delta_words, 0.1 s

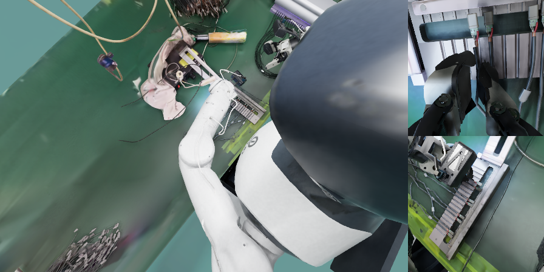R 258 716 466, -83 55 -13, 10 38 92, 120. L 116 906 368, 19 93 32, 69 11 -72, 2. Camera 940, -1 99 17, 100 1 0

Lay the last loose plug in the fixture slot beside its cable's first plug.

R right 0 tipaway 0 L down 6 close 2
